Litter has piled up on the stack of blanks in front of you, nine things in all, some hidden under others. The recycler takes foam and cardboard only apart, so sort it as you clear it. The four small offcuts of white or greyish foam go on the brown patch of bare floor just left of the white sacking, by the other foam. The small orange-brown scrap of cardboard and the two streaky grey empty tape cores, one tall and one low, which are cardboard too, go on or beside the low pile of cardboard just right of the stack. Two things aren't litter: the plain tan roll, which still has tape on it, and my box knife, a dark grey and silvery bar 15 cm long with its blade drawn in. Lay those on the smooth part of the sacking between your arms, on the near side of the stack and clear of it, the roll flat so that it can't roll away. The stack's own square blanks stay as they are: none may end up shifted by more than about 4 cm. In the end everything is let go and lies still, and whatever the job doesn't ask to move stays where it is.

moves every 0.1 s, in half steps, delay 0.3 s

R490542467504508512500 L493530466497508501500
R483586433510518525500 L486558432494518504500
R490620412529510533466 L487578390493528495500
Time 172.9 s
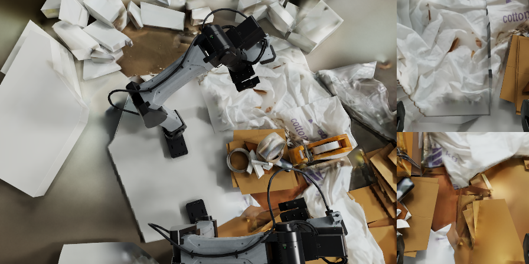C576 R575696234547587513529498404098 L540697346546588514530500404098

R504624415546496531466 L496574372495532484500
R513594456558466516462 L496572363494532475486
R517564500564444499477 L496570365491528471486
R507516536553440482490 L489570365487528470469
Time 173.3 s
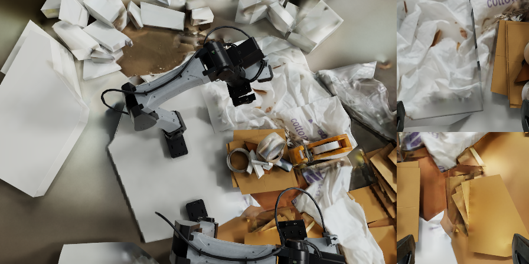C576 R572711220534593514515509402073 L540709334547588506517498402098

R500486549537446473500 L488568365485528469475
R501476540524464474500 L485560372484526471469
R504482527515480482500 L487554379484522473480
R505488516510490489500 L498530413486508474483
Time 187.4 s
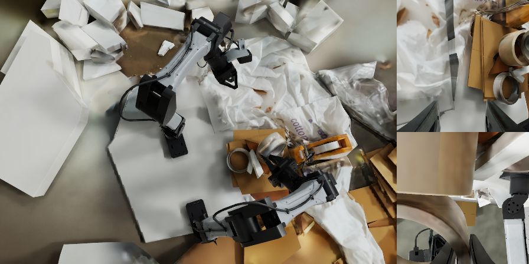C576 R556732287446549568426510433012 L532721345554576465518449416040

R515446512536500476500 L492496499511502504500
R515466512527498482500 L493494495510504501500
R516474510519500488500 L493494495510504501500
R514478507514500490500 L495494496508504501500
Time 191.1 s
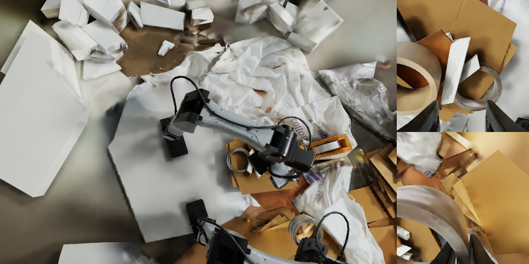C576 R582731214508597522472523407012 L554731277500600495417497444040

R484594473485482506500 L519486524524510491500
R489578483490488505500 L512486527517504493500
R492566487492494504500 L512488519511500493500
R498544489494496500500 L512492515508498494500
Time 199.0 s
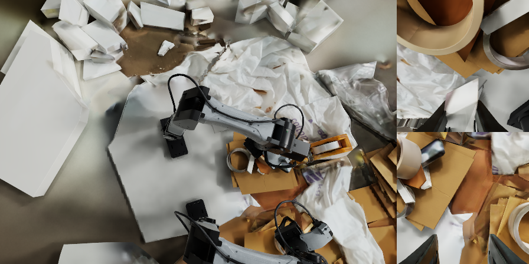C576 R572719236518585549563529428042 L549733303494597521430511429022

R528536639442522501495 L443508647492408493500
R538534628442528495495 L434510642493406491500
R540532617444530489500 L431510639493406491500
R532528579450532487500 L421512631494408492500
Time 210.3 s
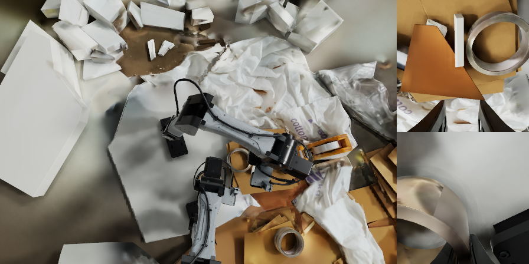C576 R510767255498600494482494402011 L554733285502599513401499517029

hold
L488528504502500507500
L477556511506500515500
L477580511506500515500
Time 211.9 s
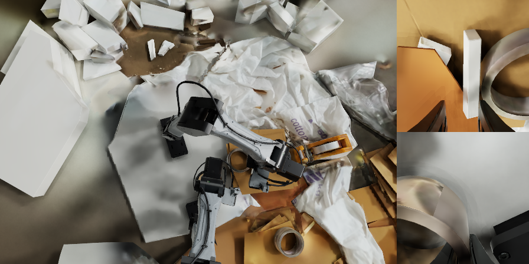C576 R510767255499600494482494402011 L556752285504599513401502516029

L486516510502502507495
L490510509501502504490
L494506506501500503490
L497504503499500502490
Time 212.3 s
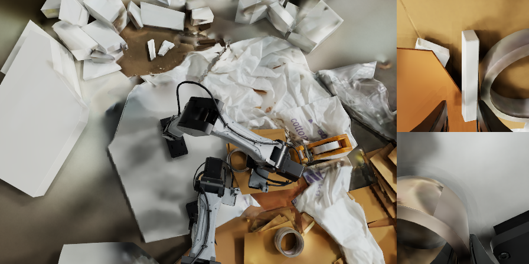C576 R510767255499600494482494402011 L556753285503599513401501516025

L498500499500500500492
L498500499500500500494
L500500500500500500495
L501500498498500499495
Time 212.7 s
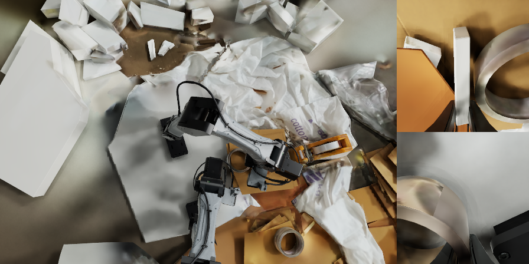C576 R510767255499600494482494402011 L555754286501599514401499517010

L501498498498500499495
L500498500500500500505
hold
hold
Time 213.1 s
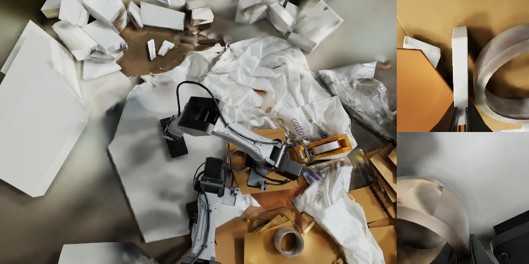C576 R510767255499600494482494402011 L555754286501599514401499517008

hold
R500500500500500500516
R500500500500500500516
R500500500500500500510
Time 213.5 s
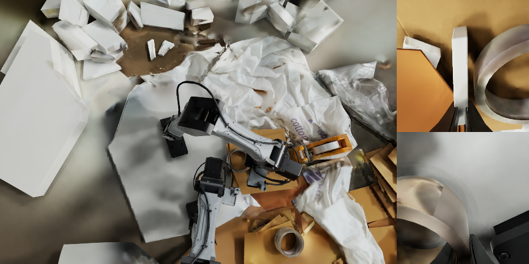C576 R510767255499600494482494402011 L555754286501599514401499517008

hold
hold
hold
L513476494496500494500
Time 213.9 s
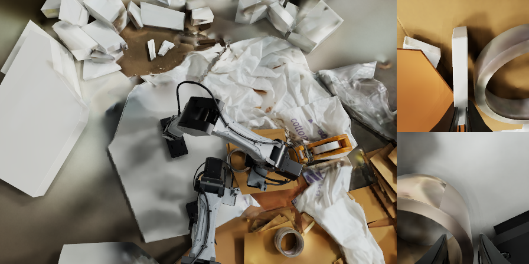C576 R510767255499600494482494402027 L555754286501599514401499517008

L525452490495500490500
R502472520509500499500 L528424486494500487500
R506442538518500498500 L525408488494500487500
R506408544518500498500 L513414494496500492500
R504388537515500499500 L503422497498500495500
R501402515506500500500 L493448502500500500500
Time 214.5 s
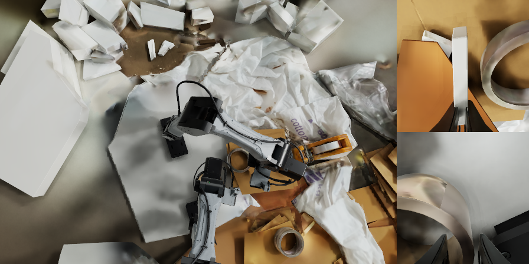C576 R510766255500600496482496402027 L557748285503599513401501517008

R499418497500500500500 L485468506501500503500
R496450486493500502500 L490480505
R496472486493500502500 L497482501
R498484493 L503482499
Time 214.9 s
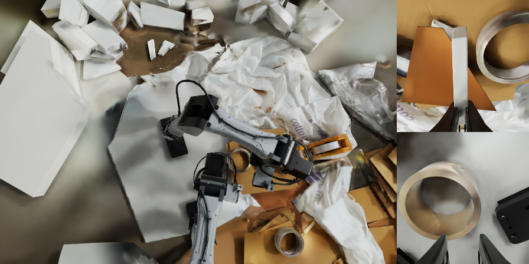C576 R511751258500600499482499402027 L556739286502599513401500517008

R500486500 L503482499
R501486504 L503482499
R500486506 L503484499
R500486506 L501488498
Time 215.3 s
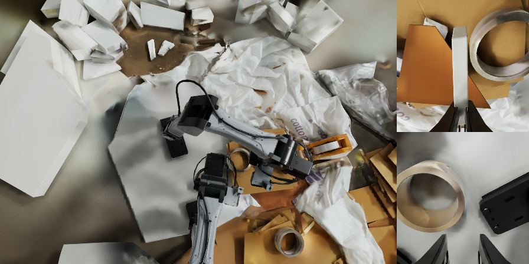C576 R510748255499600494482494402027 L555739286500599514401498517008

R500486506 L500490500
R500490506 L500492500
R499496504 L500494500
R499498502
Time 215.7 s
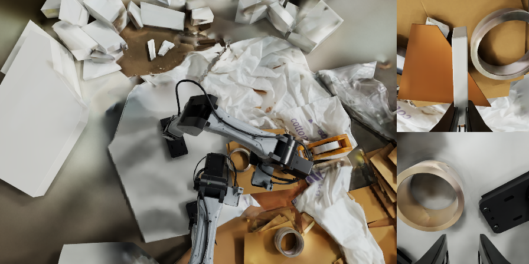C576 R510747255499600494482494402027 L555737286501599514401499517008

hold
hold
hold
hold
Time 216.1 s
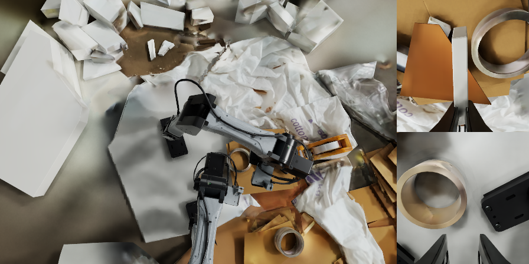C576 R510746256499600495482495402027 L556736286502599513401500517008

L488500536500484500500
L477502572499470502500
L461506620498444499500
L453514642496424499500
R510486525498486499500 L448518651492408497500
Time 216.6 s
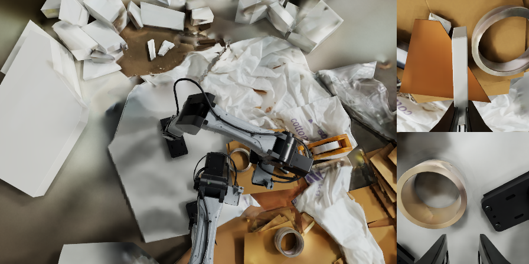C576 R510746256499600495482495402027 L555736289502599513401501513008

R522472548496472499500 L447522647489400494500
R540464569495440496500 L441526640487396494500
R554466571494412494500 L437528635485394495500
R569468570493388489500 L430530630485392495500
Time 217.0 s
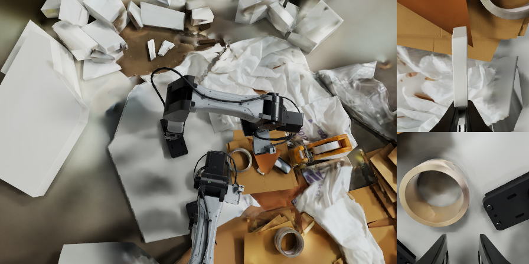C576 R511744258500600495484495401027 L548734315501599512404504472008

R577472565492372487500 L429532626483390494500
R576480550493364485507 L421534619482388492500
R570484537493358485507 L418536616480386491500
R570488535496358482508 L410538602482390490500
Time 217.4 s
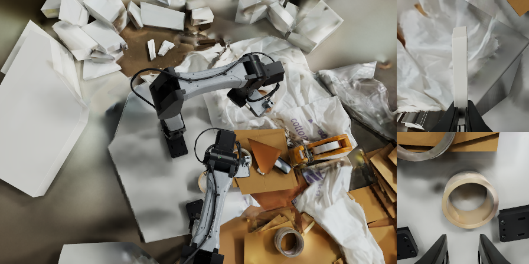C576 R519738271504600493523493403027 L537735342501600508438507422008

R575488545498358480505 L409540593484396490500
R579492548496360480508 L399546584488406492500
R582492551496360480506 L395550584493414491500
R582494556496360480508 L387556577494418494500
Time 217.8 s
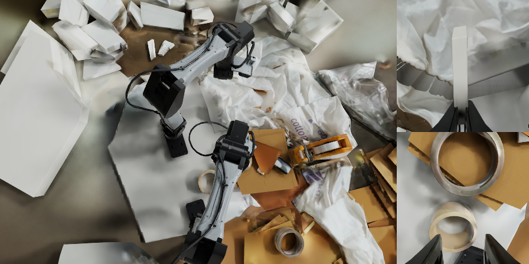C576 R530736279514599499577489437037 L521738365504600505497505400008

R583494560496358482506 L381560569494420494500
R568496561498360482506 L374568558492420493500
R552496563499362485500 L370574550490420492500
R522498548499384489500 L368574545491420490500
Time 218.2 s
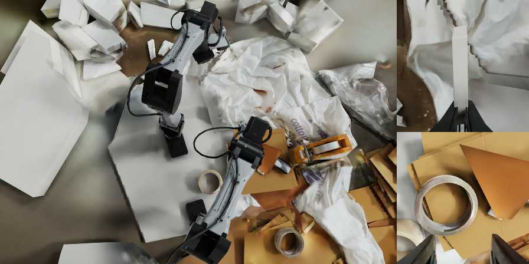C576 R545734288521597512598480496047 L501740383507599512546508411008

R500498538503404491500 L369574544493420489500
R490500522504438495500 L371574544496422488500
R493498514504462499500 L372574547496422486500
R497500509504480501500 L372570551499422485500
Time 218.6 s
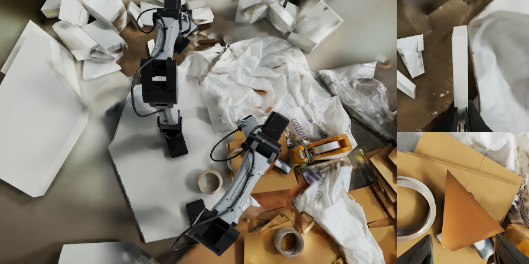C576 R554733296517596522581474552051 L477746395503598519580509441008

R499500508504490501500 L370562563505422487500
R499500508504494501500 L400570550503430486500
R499500508 L429584533497438484500
R500500506 L471598511493456485500
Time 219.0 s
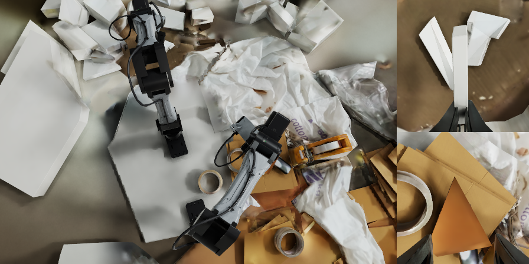C576 R552733298514596526569472567051 L453755403498598521598506480008

R501500504 L492602504494470487500
L504590501497484490500
L510590491494490492500
L510574491494494492500
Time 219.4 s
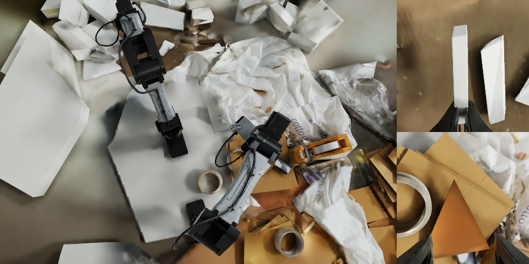C576 R552733299513595527567472568051 L439764410495597524600503509008

L509558493494496494500
L510548489494496494500
L512546485492496493500
L513548481490498492500
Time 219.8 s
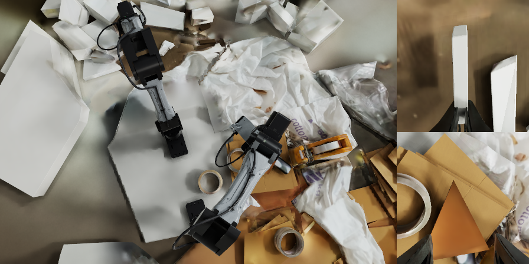C576 R552733299512595527567472568051 L438770413493596528599503514008

L514548479490498492500
L514548479490498492500
L514548479488498492500
L512540483490498492500
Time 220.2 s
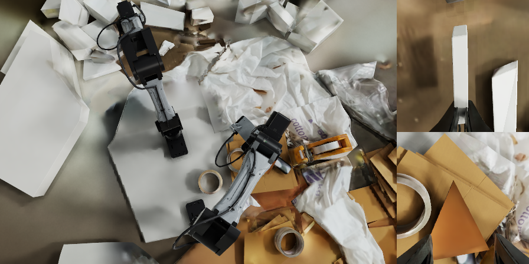C576 R552733299512595527567472568051 L438769414493595529599503514008

L508524490495498496500
L506510496
hold
hold
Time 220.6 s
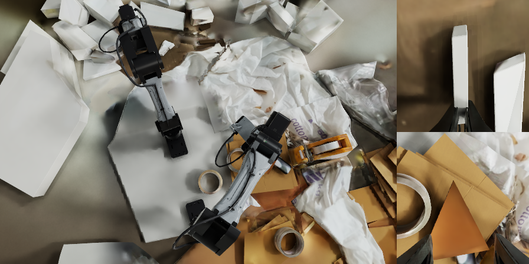C576 R552733299512595527567472568051 L439775411495597525599501515008

hold
R489534482494500504500 L502500501500502500516
R480568466489500507500 L502500501500502500516
R479592468489500509500 L502500501500502500509
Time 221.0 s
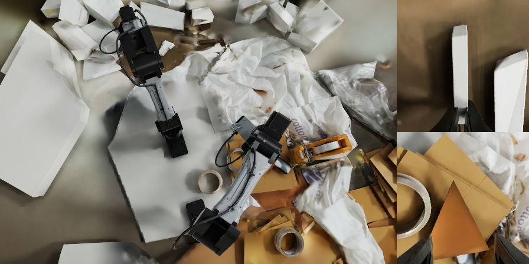C576 R552733299512595527567472568051 L439775411496597525599501516008

R486588480494498504500
R496570501502498501500 L495462507506500502500
R497566503 L489426513513500505500
R495560502497498503500 L504388512513504505500
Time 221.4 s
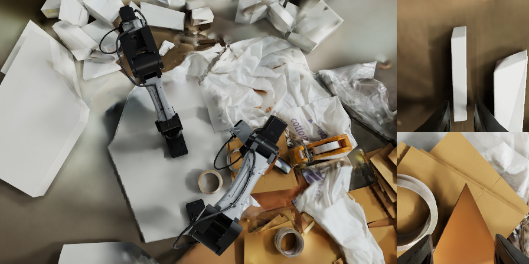C576 R552742298511596526568473568051 L440775411496597525599500516023

R494558500 L512350519519508507500
R491540497497498503500 L553340512520522503500
R492526497499498502500 L597354495517534500500
R490520492 L633372482515548493500
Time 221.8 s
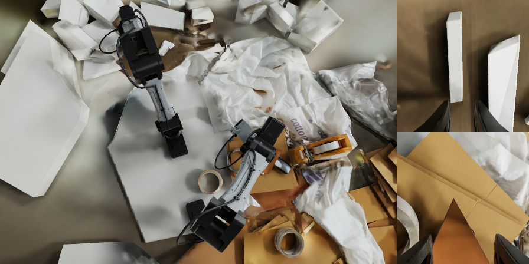C576 R554750301514594530567469567051 L441771408497598522599499516023

R485520488494498504500 L646382483517554489500
R482522483494498506500 L649390473515558486500
R484520484494498504500 L651394467514558484500
R484520484494498504500 L648394456514558484500
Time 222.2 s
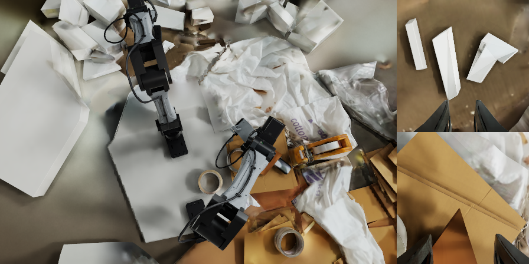C576 R555751303515593532567466566051 L457752405504597525600496498023

R484520484494498504500 L647392447517558482500
R487514489494498504495 L644396433517560481500
R492508493497500503495 L639402421516560478500
R495504496499500502491 L630416412510564476507
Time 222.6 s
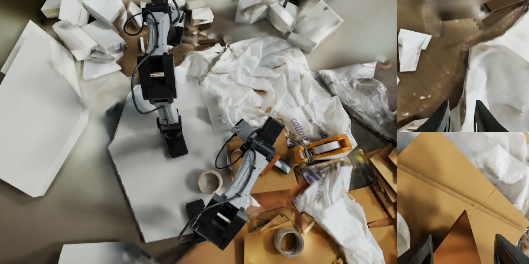C576 R555753302514594531567468567051 L482741397520596520594487468023

R496504494499500502491 L626424404505568474507
R497502497500500500491 L619436387501576473509
R500498500500500500491 L615440368497582472507
R500496500500500500491 L602446358498582470508
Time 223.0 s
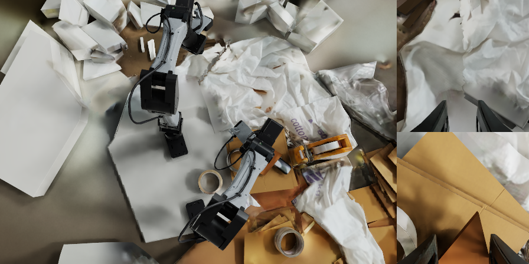C576 R554754301513595530567469567042 L504731382535593510577478440027

R501496503501500498491 L593450354497580467505
R508468513506500496495 L570458378498564470500
R516442522511500493495 L552468397495552473500
R518412527513500492495 L529474436496530480500
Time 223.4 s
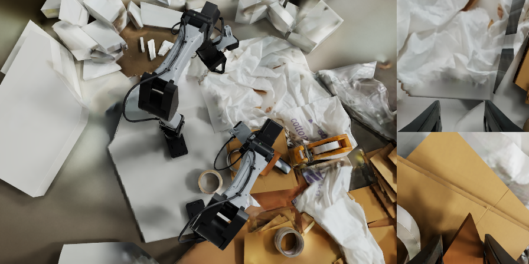C576 R554755301513595529567470568035 L522726361544589485542465416039

R519390530514500490506 L516478461497518484500
R512394519511500491500 L503480478500508487500
R509406511509500493500 L500482481501506492500
R502438501503500497500 L500482483501506492500
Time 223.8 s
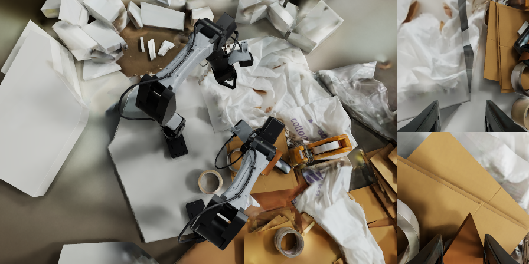C576 R554749302512595529568471568035 L531724348547583471517459410039

R498462495501500498500 L499482485503504492500
R501472498 L498482487503504492500
R505472504506500496500 L498486489502504494500
R506472508508500494500 L499492491
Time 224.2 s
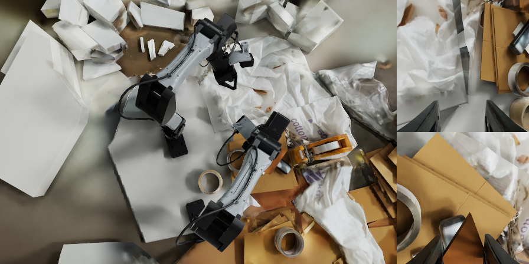C576 R554740301512595528568472568035 L531723347549582469515458411039

R506472508508500494500
R506472508508500494500
R506472508508500494500
R506474508506500496500
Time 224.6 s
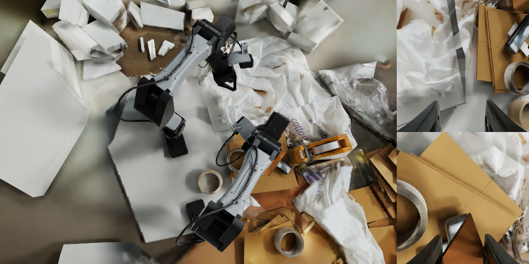C576 R553740300511596526568474568035 L531721345550581469512458410039

R506482506
R503492503
hold
hold
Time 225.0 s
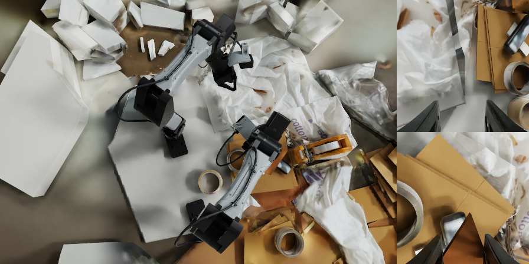C576 R554737301513595529567470568035 L531721345550581469512458410039

hold
R517500474500514500500
R533500446497530501500
R557502403494558504500 L516510467501516503500
R572514372491582507500 L530520430504532506500
R575526350487604513500 L547534396509546510500
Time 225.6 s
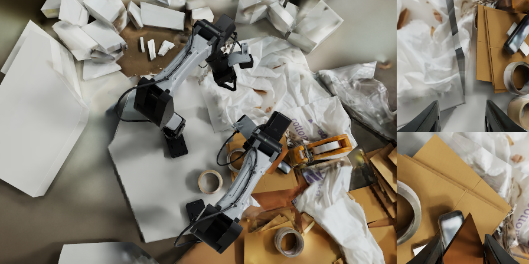C576 R555736300514594530569469566035 L531721345550581469512458410039

R573532343485616514500 L556544388515548512500
R564532340484624516500 L564546389521544512509
R557532340484628516500 L570548395526540511509
R547534339486632516500 L575550399528536510510
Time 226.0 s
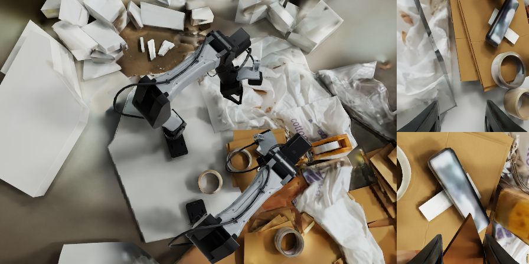C576 R568734281522595520590472533035 L538723331541582460490461409039

R543534339486634516500 L582554403531536509507
R531538331488632517500 L589540414533532503508
R523536324491630514500 L597528421534528495505
R505536326497624514500 L584520446530518491505
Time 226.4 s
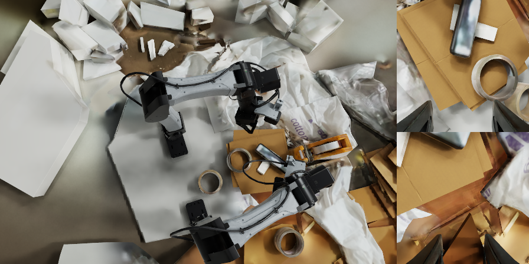C576 R577736254520598500594481471035 L549730308527587459460471413052

R492540332501618515500 L571518467528512493500
R476546342505616516500 L550512496523502493500
R464550348507616517500 L538508513519498494500
R459550355509616516500 L528506518514494496500
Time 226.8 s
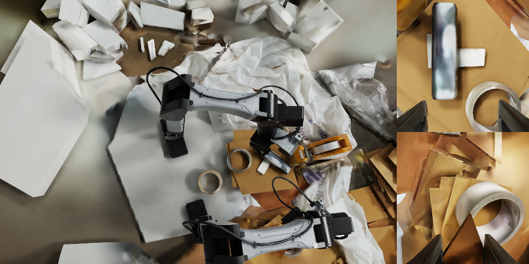C576 R580740224508599488555486418035 L561734292521592465442483421060

R457552360511616517500 L526504515510494497500
R459564397511600518500 L523506512507494498500
R459574435512584519500 L522506510507494498500
R470582477509556516500 L522506510505496498500
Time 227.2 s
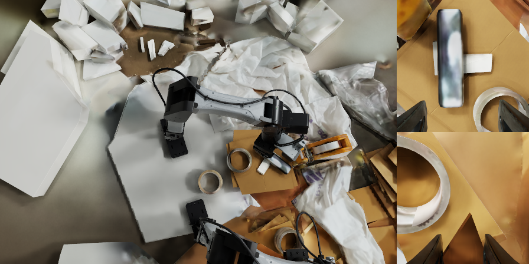C576 R574745195494599491496491401035 L564735291521593471440489421061

R478590501508536513500 L522506510505496498500
R484588509507520511500 L516506508505496498500
R489582509506512508500 L511502506
R494560504502508505500 L507498505
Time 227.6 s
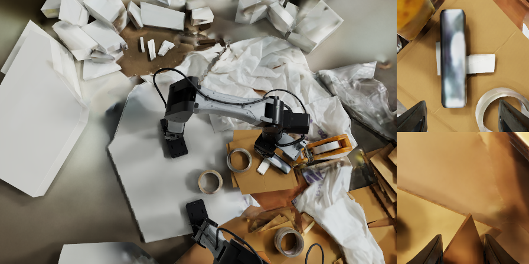C576 R569754183487599499458493410035 L565735292522594472440490421061

R495544502502506505500 L506498502
R490534505502506507500 L502500501
R487532506504506508500
R483532507505506510500
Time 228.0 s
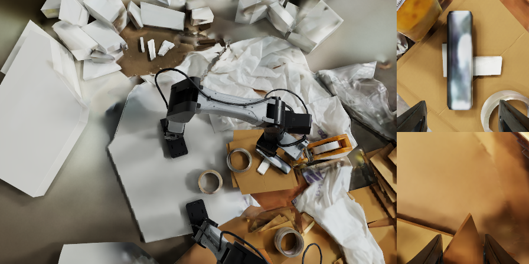C576 R571761182488599499454494412035 L566735293523594474441492420061

R482532509505504510500
R482532509505504510500
R482532509505504510500
R485528507504504508500
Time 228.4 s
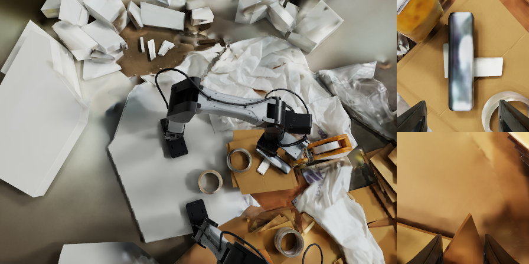C576 R571761182490599498453494412035 L566735293523594474441493419061

R490516503
R496506501
hold
hold
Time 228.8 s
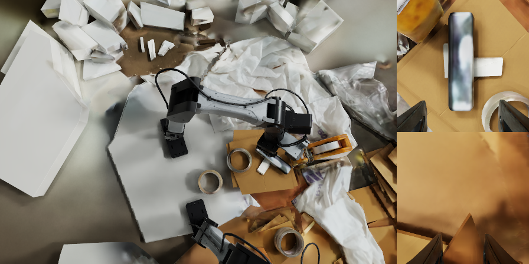C576 R570765183486599500452494412035 L566735293523594474441493419061

R500502500500500500516 L485536499501500509500
R500500500500500500516 L474570502502502518500
R500500500500500500509 L473596499504502518500
L485602495504504514500
